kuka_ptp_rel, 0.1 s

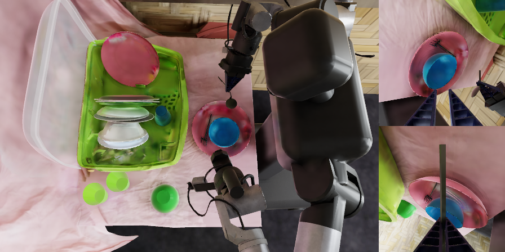R joints 40 -27 -20 -143 -78 76 -14, 154 -194 107, 35 54 -77, -91 -2 -42, 6. L joints -52 87 -64 -147 74 38 -7, 211 68 173, 11 -59 -80, 33 -73 59, 19. Camera 320 284 1261, -1 -28 -96, -100 5 0

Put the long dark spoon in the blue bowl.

R: PTP_REL {A1 0.38, A2 0.18, A3 0.82, A4 -0.04, A5 -0.35, A6 -0.53, A7 -3.97}
R: GRIP(0.0)
L: PTP_REL {A1 1.43, A2 3.45, A3 -0.88, A4 0.22, A5 5.85, A6 -4.28, A7 11.12}
L: GRIP(20.1)
